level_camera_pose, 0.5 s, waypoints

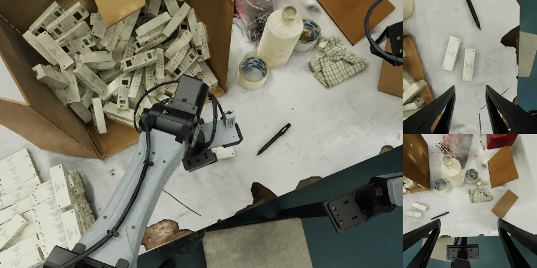R 367 449 331, -16 88 45, 94 -1 35, 98. L 6 650 174, 29 95 8, 31 -1 -95, 54. Camera 754, 0 95 31, 100 0 0
R592612333484588545594499535098 L501663294529595508531499405054

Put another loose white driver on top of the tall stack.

L507667296532595504518498402054
